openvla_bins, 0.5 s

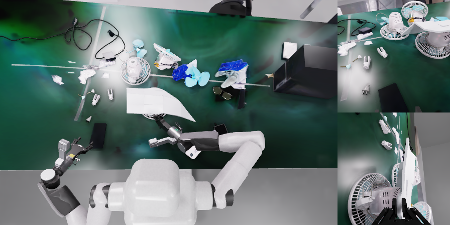R -82 24 1165, -66 -54 52, 0 -70 -72, 9. L -468 163 1135, 29 -54 79, 93 36 -9, 70. Camera 1299, 1 -31 -95

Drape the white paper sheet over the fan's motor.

127 133 131 126 128 126 0 128 128 128 128 128 128 255
